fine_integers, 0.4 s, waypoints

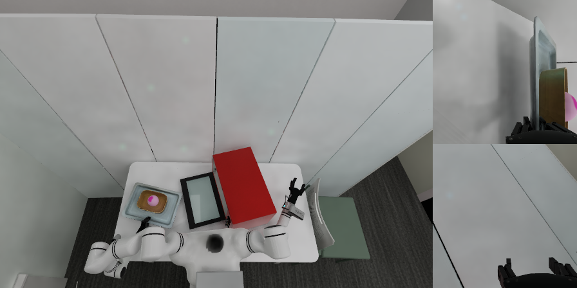R 372 -518 165, 85 -48 21, -32 -80 -51, 62. L 191 382 66, 83 -22 -52, 50 -13 86, 11. Camera -148 12 1445, 53 -2 -85, -2 -100 2
37238,-51791,16535,-16947,9855,-24181,6200,19093,38226,6592,17552,13517,7616,1115

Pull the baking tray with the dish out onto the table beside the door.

37239,-51791,16535,-16947,9854,-24181,6200,17692,40166,4043,16750,15063,8316,0
